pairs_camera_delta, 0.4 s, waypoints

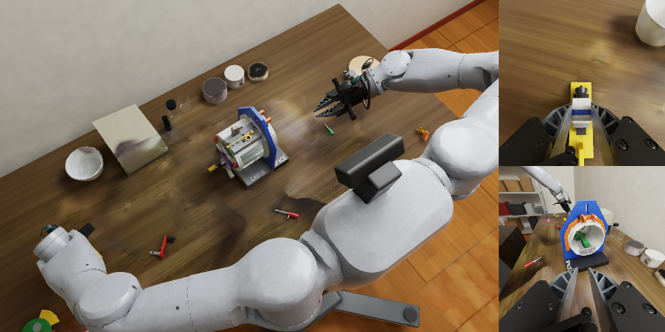R 206 -161 1130, -85 42 31, -29 -87 40, 16. L -504 226 1098, -32 11 94, 65 -70 30, 25. Camera 1134, 0 -42 -91

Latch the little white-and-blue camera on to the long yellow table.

R: position x=+0 y=+0 z=+0 rotation rx=+0.4 ry=+0.0 rz=-0.6 grip=+1 | L: position x=-2 y=-1 z=+3 rotation rx=+0.4 ry=-0.3 rz=+0.1 grip=-25
